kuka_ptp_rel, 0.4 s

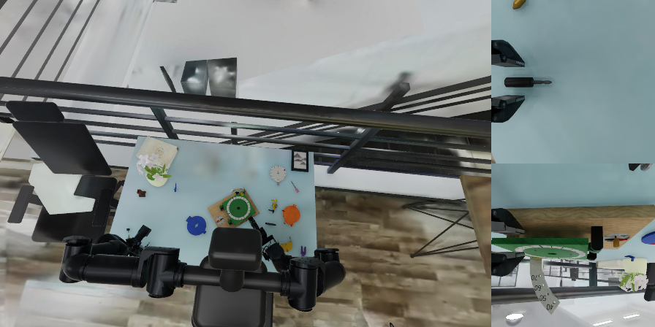R joints -14 -43 98 -102 43 44 -34, 266 -65 64, 79 56 -26, 21 16 97, 24. L joints -8 94 -85 -102 66 14 2, 60 531 24, 1 1 -100, -44 -90 -1, 38. Camera 72 -22 1427, 37 1 -93, 8 -100 2

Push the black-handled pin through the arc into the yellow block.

R: GRIP(23.6)
L: PTP_REL {A1 -0.06, A2 -0.83, A3 0.09, A4 0.87, A5 0.17, A6 0.32, A7 -0.22}
L: GRIP(0.0)
